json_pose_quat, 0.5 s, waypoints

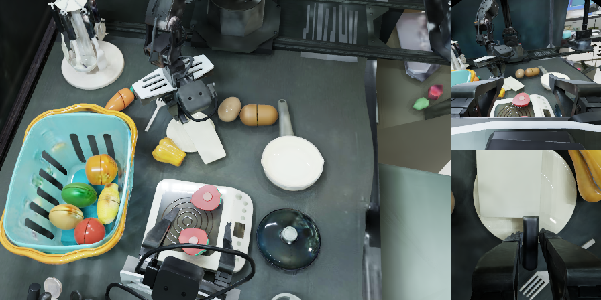R 81 -178 33, -9 15 -98, 80 60 2, 14. L -5 104 178, -16 -98 -10, -98 17 -9, 69. Camera -62 328 773, 5 -50 -86, -99 -11 1
{"right": {"position": [0.081, -0.178, 0.033], "rotation": [0.075, -0.444, -0.891, -0.048], "gripper": 0.014}, "left": {"position": [-0.005, 0.104, 0.178], "rotation": [0.491, 0.456, -0.585, 0.457], "gripper": 0.069}}

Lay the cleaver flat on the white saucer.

{"right": {"position": [0.079, -0.184, 0.028], "rotation": [0.075, -0.446, -0.891, -0.039], "gripper": 0.036}, "left": {"gripper": 0.070}}
